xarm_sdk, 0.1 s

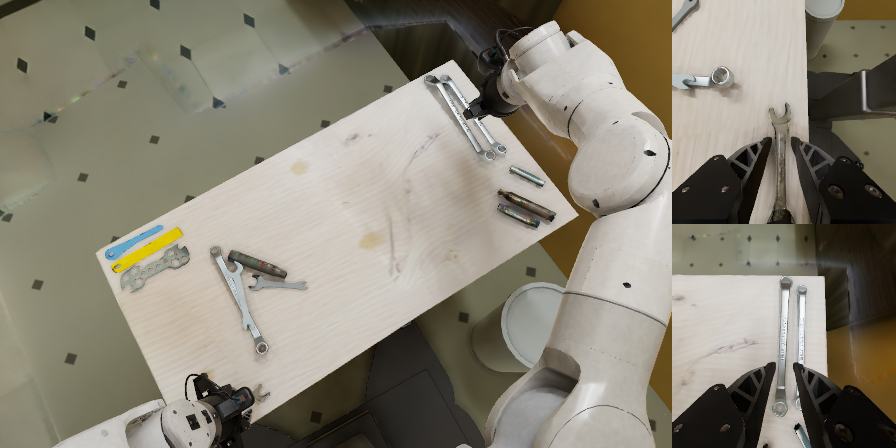R 465 -574 89, 29 0 -96, 0 -100 0, 24. L 234 108 16, 0 -30 -95, -100 1 0, 25. Camera 158 -44 972, 28 -17 -95, -53 -85 0
right.set_servo_cartesian([465.2, -573.8, 89.0, 179.9, -17.0, 0.0])
right.set_gripper_position(243)
left.set_servo_cartesian([233.6, 108.1, 16.4, -180.0, -17.5, -90.5])
left.set_gripper_position(253)

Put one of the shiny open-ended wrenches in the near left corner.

right.set_servo_cartesian([465.4, -573.8, 88.9, 179.8, -17.0, 0.0])
right.set_gripper_position(248)
left.set_servo_cartesian([233.9, 108.2, 26.6, -180.0, -17.4, -90.0])
left.set_gripper_position(315)
